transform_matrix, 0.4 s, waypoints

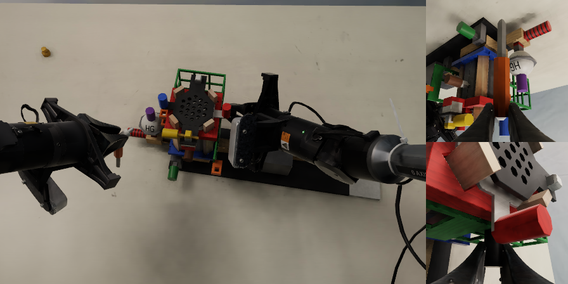R 347 -23 116, 61 62 -50, 70 -11 71, 14. L 268 164 173, 45 -53 -72, 76 65 0, 13. Camera -4 23 705, 44 -2 -90, -1 -100 1
right matrix: -0.383 0.697 0.606 0.347 0.776 -0.112 0.620 -0.023 0.500 0.708 -0.498 0.116; gripper: 0.014
left matrix: -0.464 0.760 0.454 0.268 0.544 0.649 -0.531 0.164 -0.699 0.000 -0.716 0.173; gripper: 0.013

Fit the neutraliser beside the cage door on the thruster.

right matrix: -0.380 0.697 0.608 0.318 0.778 -0.115 0.618 -0.019 0.500 0.708 -0.499 0.116; gripper: 0.000
left gripper: 0.000
